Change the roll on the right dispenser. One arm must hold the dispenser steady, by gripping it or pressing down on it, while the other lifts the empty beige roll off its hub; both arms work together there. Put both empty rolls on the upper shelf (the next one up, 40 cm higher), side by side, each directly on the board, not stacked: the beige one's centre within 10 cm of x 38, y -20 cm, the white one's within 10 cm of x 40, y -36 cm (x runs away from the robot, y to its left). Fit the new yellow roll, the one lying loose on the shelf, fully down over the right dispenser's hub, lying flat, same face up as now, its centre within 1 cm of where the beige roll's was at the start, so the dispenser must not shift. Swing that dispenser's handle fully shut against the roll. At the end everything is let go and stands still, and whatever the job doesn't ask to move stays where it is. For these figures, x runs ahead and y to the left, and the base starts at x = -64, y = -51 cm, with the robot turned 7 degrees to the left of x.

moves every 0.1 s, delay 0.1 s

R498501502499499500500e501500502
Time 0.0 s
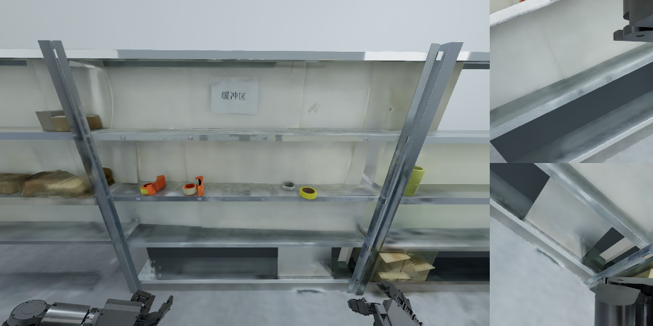C521 R612674345482567572402491483124e606640242 L401681349467547582594510532129e386635261 E500521

R496502509497497500500e503499506 L497499501
R489505519495494501500e505499512 L497499501
R481506526492490501500e508498518
R473507532490487500500e511496523
R466507535489483499500e513494528
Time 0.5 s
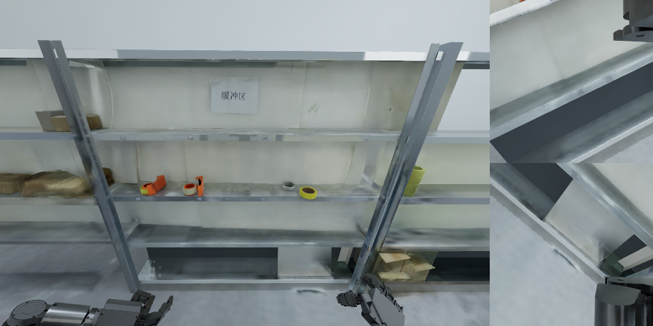C521 R604677354472574561405488471124e608639248 L401681349467547582594510532129e386635261 E500521

R460504537488480498500e515492531
R454502535487477497500e516489534
R450499531488474495500e518486536
R448495525489472494500e518483537
R448491518490470492500e519479537
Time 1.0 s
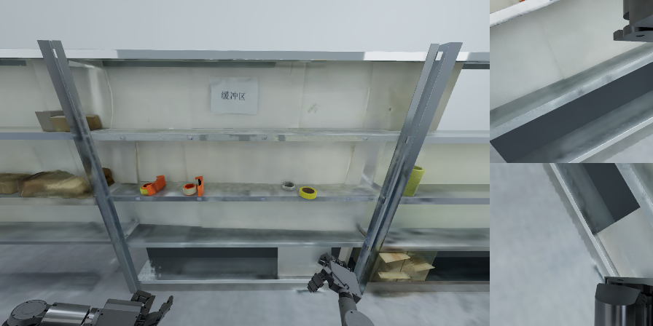C521 R577680372458588525425483436124e616633266 L401681349467547582594510532129e386635261 E500521

R450488511492469491500e519476536
R454485504494469491500e519474534
R459482498495470491500e518471532
R465479492497471491500e518469530
R471477488499472492500e517469526
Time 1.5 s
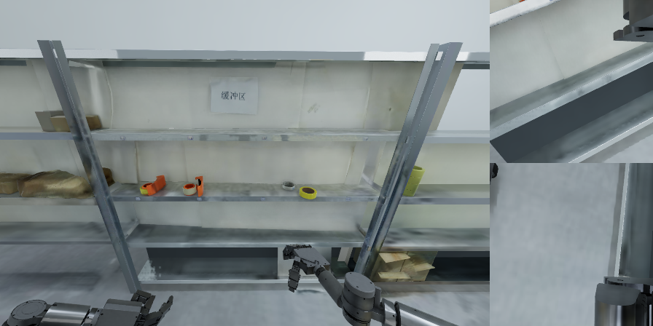C521 R550674373472595490471482406124e625620284 L401681349467547582594510532129e386635261 E500521

R476476487500474494500e516469522
R481475486501476495500e515469519
R486476485502479495500e513471516
R490476487502483497500e512474512
R493478490502486499500e510478509
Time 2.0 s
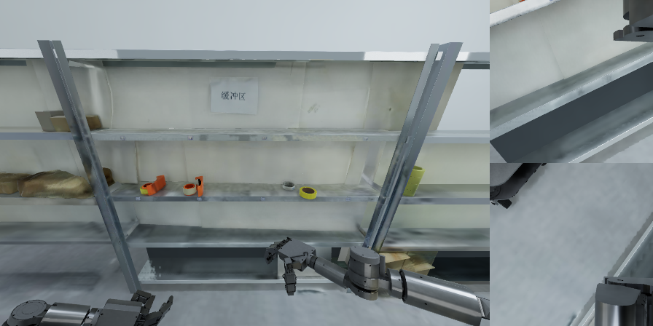C521 R538662364490598482515484402123e632605295 L401681349467547582594510532129e386635261 E500521

R495481492502489499500e508481507
R497486494502493499500e506486505
R499491497501496500500e504492502
R502496501e502497500
R502498502
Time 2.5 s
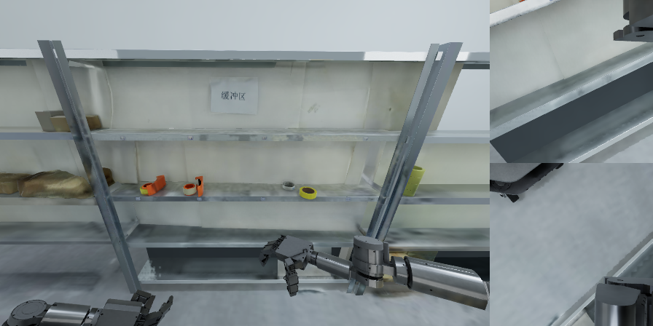C521 R535655359494598483531485406123e635597298 L401681349467547582594510532129e386635261 E500521

R502498502
R501498501
R501499501
R501499501
hold
hold
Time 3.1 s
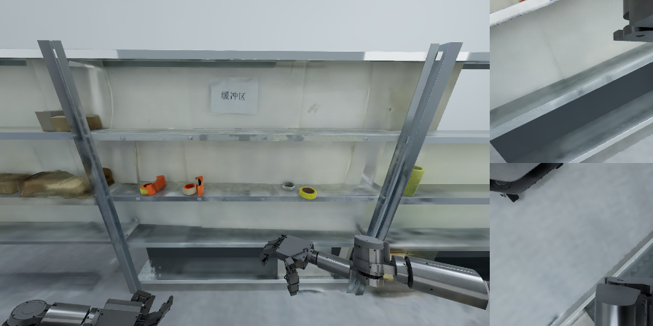C521 R536655360494598483530486406123e636597298 L401681349467547582594510532129e387635261 E500521

R500494500 L503496500497495495494
R500488500 L507491501494490490494
R500487501 L508489502493489488500
R500487501 L508489501493488488500
R501487500500500500495 L508489502494488488500
R500487499500501500495 L508489502494489488500
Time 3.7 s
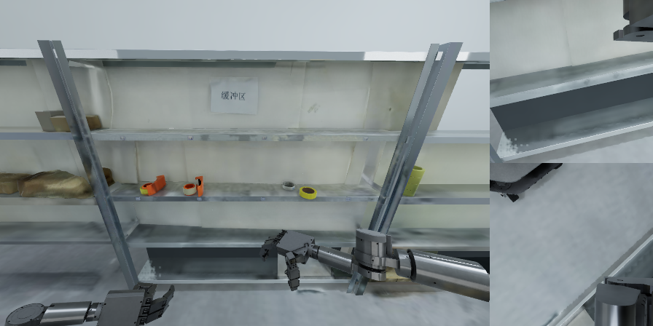C521 R536649360494598483530486406121e637593299 L404676350463563568587497550122e394636262 E500521

R500487500 L508489501493489488500
R500487500 L507489502493489488500
R500487500 L507489502493489489500
R500484500 L508487501493488489500
R500486500499499499495 L508488502494488488495
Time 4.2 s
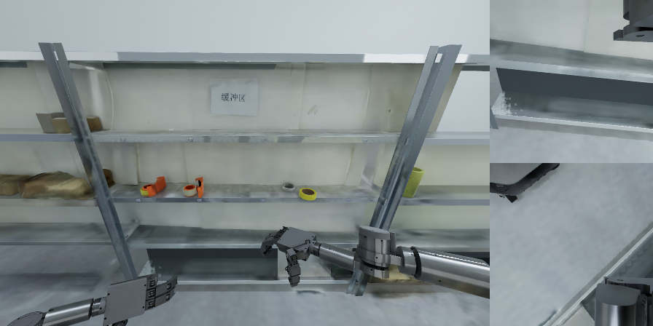C521 R538641359493599485528487405117e640587297 L410669351467579551573488567122e405632262 E500521

R500485500499499499495 L508487501493488488495
R500486500 L507489502493488488500
R500484500 L507487502493488488500
R500485500 L508487501493489488500
R500486500 L508489501493489488500
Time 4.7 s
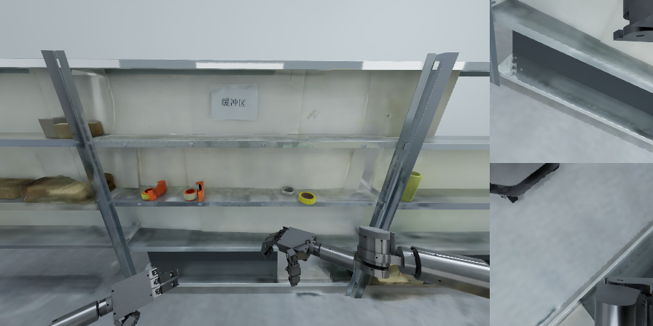C520 R537639361494599485530487406112e639584301 L413668352476592532551484585115e415628262 E500521

R499484500499500500495 L507487502493488489500
R500486500499500499495 L507489502493488489500
R500485500 L508487501493489488500e514483493
R500487500 L508489501494489488500e511478491
R500485500 L506488501493488488495
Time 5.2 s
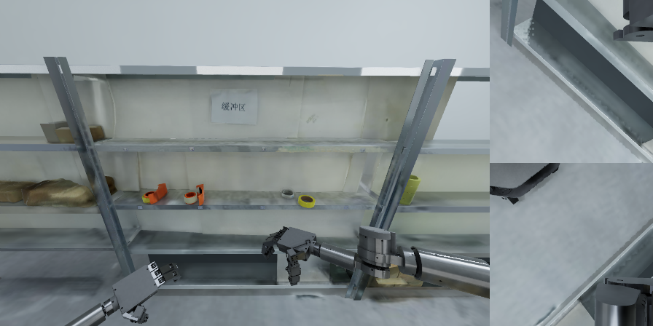C521 R537641359494599485529487405106e639587298 L416672352493599515528487595116e424629260 E500521

R500484500 L507487501492488488495
R500486500499499499495 L507489502493488489500
R499485500499499500495 L508487502493488489500e515480493
R500486500 L508489501493488488500e515485490
R500484500 L507488500493489489500
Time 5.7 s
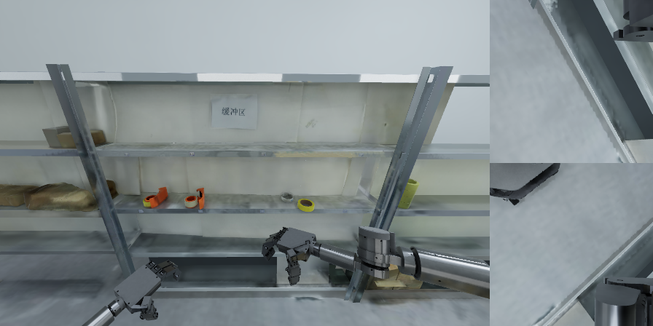C520 R537643361493599484530487405100e639588300 L421674355514599502503498600110e434627260 E500521

R500486500 L507489502493489489500
R500485500 L508487502493488488500
R500486500499500498495 L507489501493488488500e510475492
R500484500499500499495 L508487501493489488500e511481488
R499490500 L504493500496494494500
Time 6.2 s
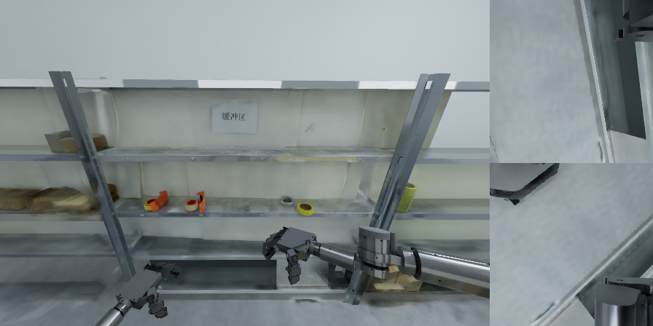C521 R537640359493599485529487405096e639586297 L424672354537593494483513598110e441620256 E500521

R500497500
hold
hold
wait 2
R494500499501499501500e497505499
R478500496504497503500e489521497
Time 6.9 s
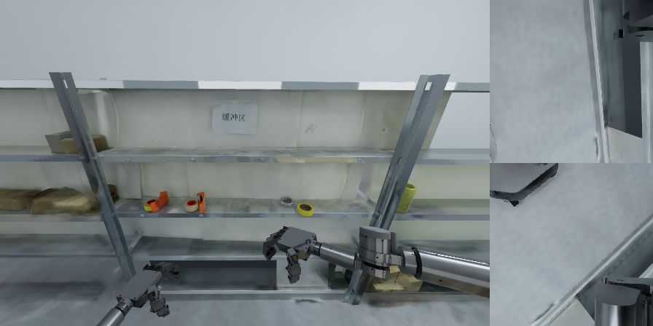C521 R538642362493599485529487405095e639590299 L426675356540591494480516597110e444622258 E500521

R460500494508495506500e478539492
R451499493510496509500e469552484
R454498494511499510500e465556475
R463498497510503510500e463553468
R475500500508505508500e465545465
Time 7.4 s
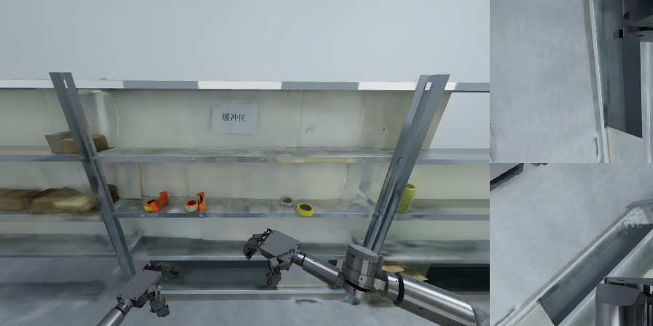C521 R517641360480598501533508406095e626610292 L426675356540591494480516597110e444622258 E500521

R486503502506506505500e471534469
R494503501502505503500e482519479
Re493507492
hold
hold
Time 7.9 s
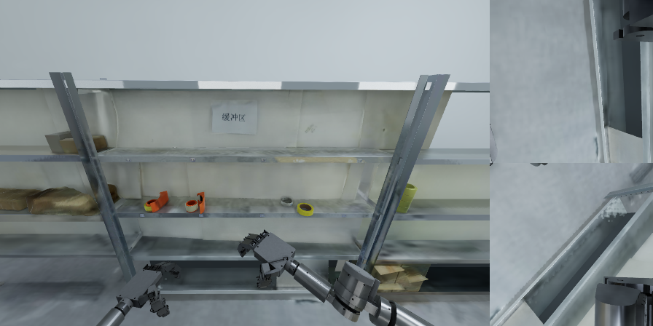C521 R512642360474596510525517405095e615624280 L426675356540591494480516597110e444622258 E500521

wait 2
L502500501e501499500
L510500503497501499500e501499499
L520501506494502498500e501499497
L527502508493503499500e501499496
L534501509492504499500e502499495
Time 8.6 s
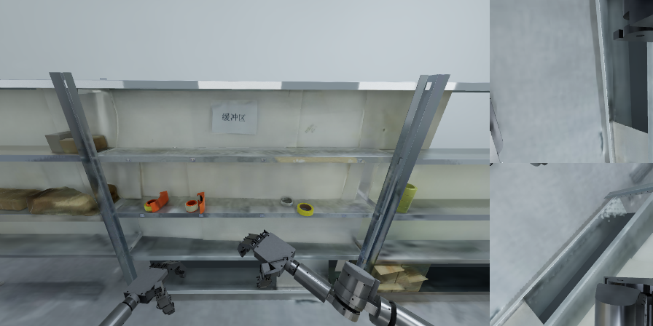C521 R512642360474596510525517405095e615624280 L433675358542590487483522596110e444621257 E500521

L538498510491503500500e502498494
L541495510492502502500e502498491
L542491509494501503500e502498490
L542486509496500503500e501499490
L541480509499498504500e500499489
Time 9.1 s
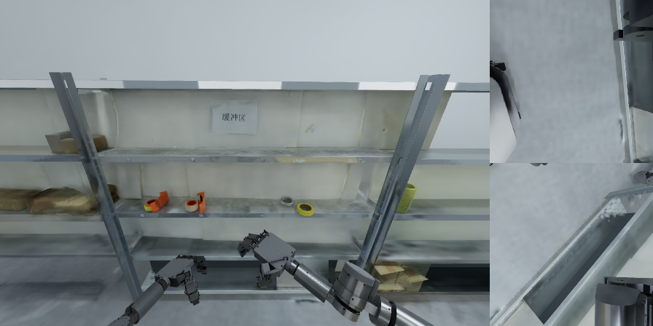C521 R512642360474596510525517405095e615624280 L455672363541587473486535592110e445621253 E500521

L539473508503497504500e500499488
L538467507506497503500e500499489
L537464505507497502500e499500490
L533462503509497501500e498500491
L528463502510498500500e498500492
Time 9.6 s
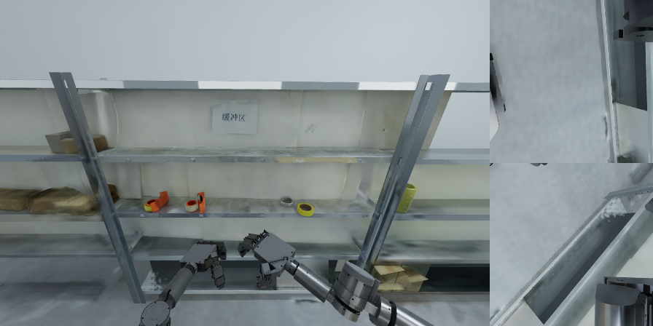C521 R512642360474596510525517405095e615624280 L476655367538591483479527594110e445621247 E500521

L524466500508498499500e498500494
L518474498507498499500e499500495
L508486499505499501500e499500497
L504494499e500499499
hold
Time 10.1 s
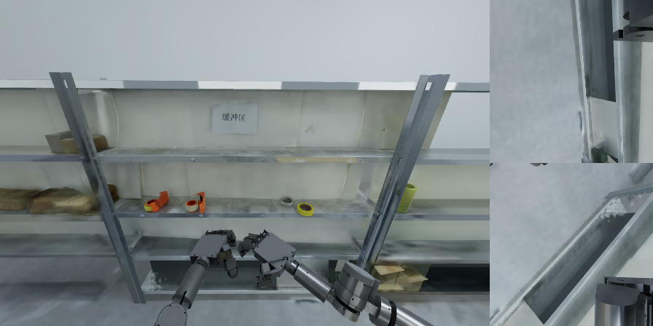C521 R512642360474596510525517405095e615624280 L486642367540591495477515596110e444621244 E500521

hold
hold
hold
E460596
E460596
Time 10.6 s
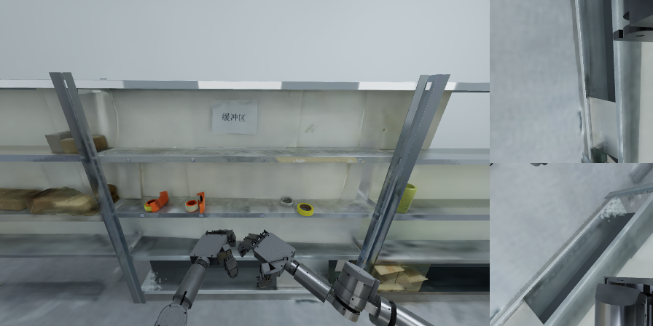C521 R512642360474596510525517405095e615624280 L486642367540592495477515596110e444621244 E499523

E485549
E498510
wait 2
B505502500
B509504500
B514506501
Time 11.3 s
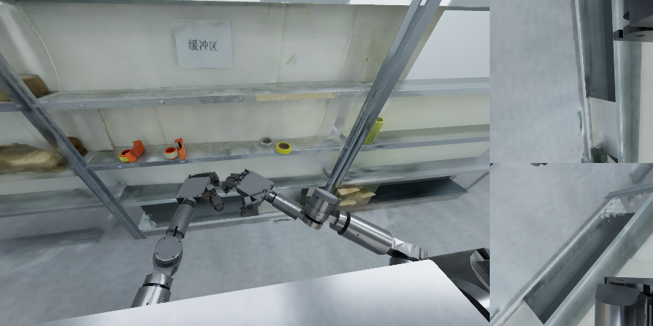C540 R498639356473596507537517409095e611621291 L472639359540592500464515592110e446618233 E492540

B517508501
B518509502
B518509502
B518509502
B518509502
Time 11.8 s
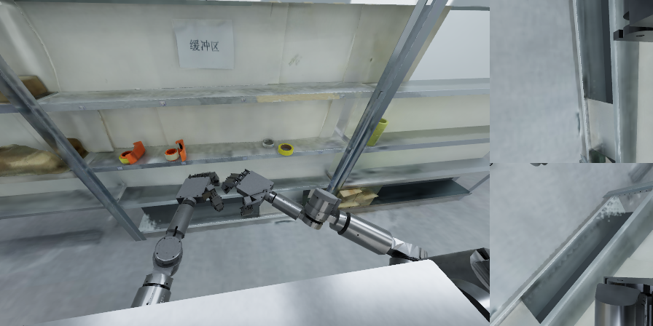C540 R495639357473596507538517409095e608622292 L468639360540592501464515592110e443618233 E492540

B518509502
B519509502
B519509503
B519509503
B519509502
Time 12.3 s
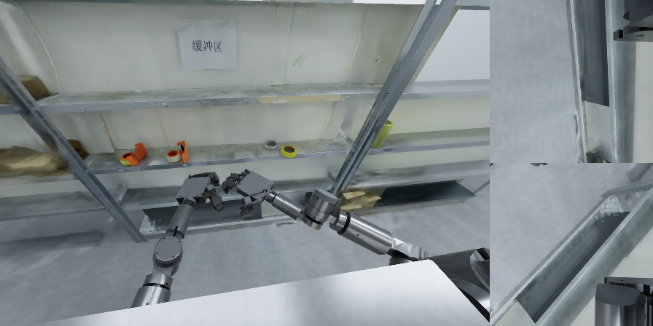C540 R496640358473596507538517409095e609622293 L469640361540592501464515592110e445619234 E492540

B518509502
B518509502
B518509502
B518509502
B519509502
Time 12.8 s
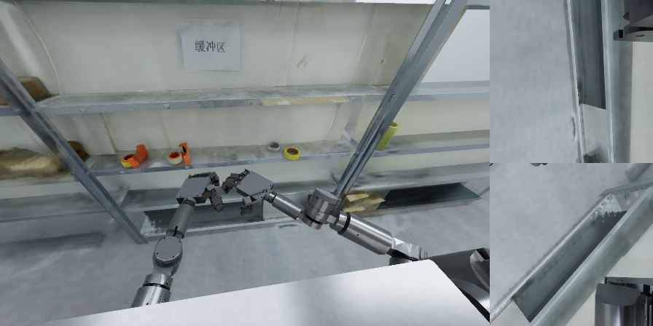C540 R494640357473596507537517409095e606622291 L467640360540592500465515592110e441619234 E492540

B519509502
B519509502
B518509503
B518509503
B518509503
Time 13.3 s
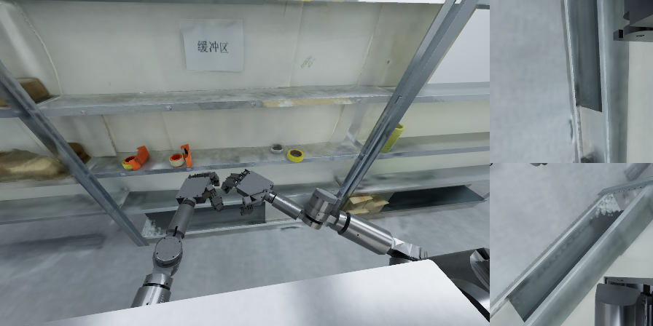C539 R494639361473596507538517409095e607621296 L467639363540592501464515592110e443618237 E492540

B518509502
B519509502
B519509502
B519509502
B518509502
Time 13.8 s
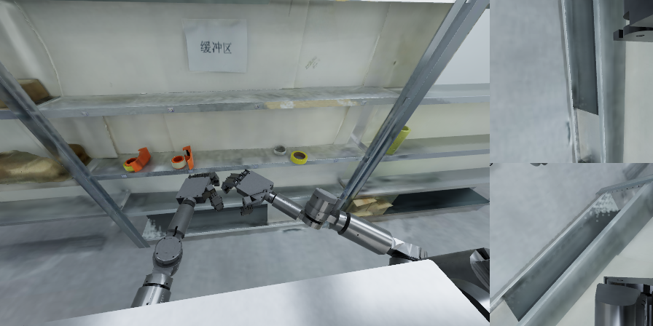C539 R495640358473596507538517409095e608623293 L468640361540592501463515592110e444619234 E492540

B518509502
B518509502
B518509502
B518509502
B519509503
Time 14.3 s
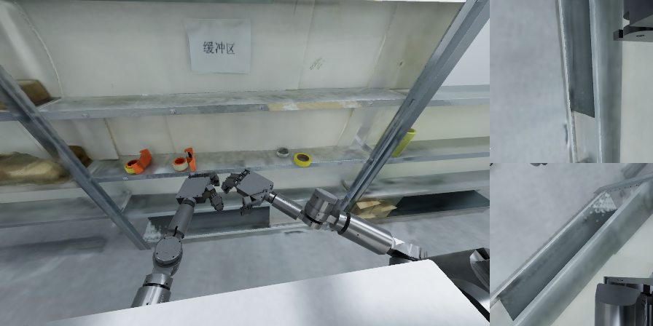C540 R495639357473596506539517409095e609621293 L468639359540592501463515592110e445618232 E492540

B519509503
B519509502
B519509502
B518509502
B518509502
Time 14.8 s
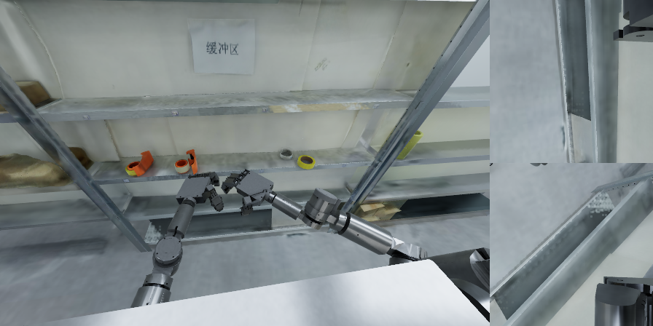C540 R493638358473596507538517409095e606621293 L466638361540592500464515592110e441617234 E492540

B518509502
B518508502
B519508502
B519509502
B519509503
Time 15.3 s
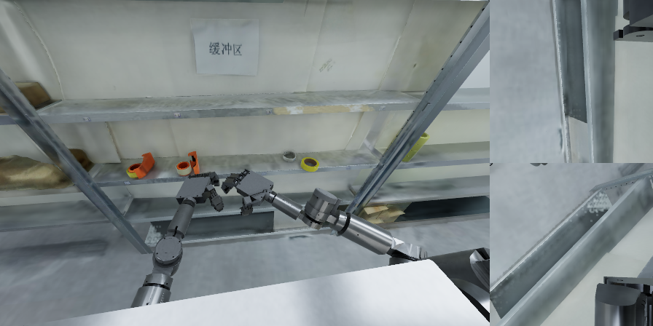C540 R493638361473596506541517410095e608621299 L466638363540592502461515591110e445617235 E492540

B518509503
B518509502
B518509502
B518509502
B519509503
